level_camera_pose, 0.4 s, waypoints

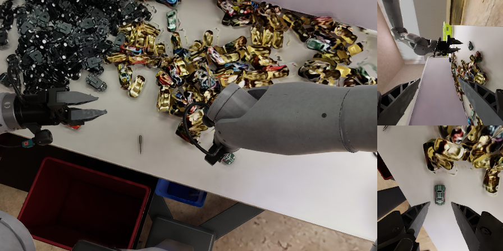R 91 768 185, 2 100 2, 65 -3 76, 43. L -192 630 247, 99 0 10, 0 100 0, 77. Camera 842, 0 95 30, 100 0 0
R523692296502600502565497576043 L452657312599500510500600500077

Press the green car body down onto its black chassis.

R523706296508599507564490576039 L452657312599500510500600500078
